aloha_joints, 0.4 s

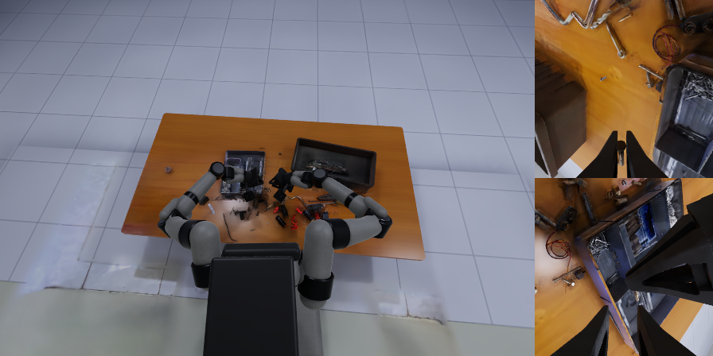R joints -37 52 -52 -105 -38 -30 -30, 436 -29 133, 20 68 -70, 31 63 71, 18. L joints -33 37 -41 -92 -66 -52 -28, 461 24 96, 14 -62 -77, 4 78 -62, 6. Camera -160 -28 1261, 48 2 -87, -1 -100 -2
[-0.576, 0.640, -0.719, -1.603, -1.146, -0.902, -0.489, 0.06, -0.646, 0.908, -0.915, -1.834, -0.666, -0.518, -0.524, 0.21]

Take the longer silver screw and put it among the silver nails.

[-0.644, 0.589, -0.758, -1.543, -1.112, -0.929, -0.622, 0.00, -0.663, 0.997, -0.996, -1.989, -0.606, -0.310, -0.615, 0.22]
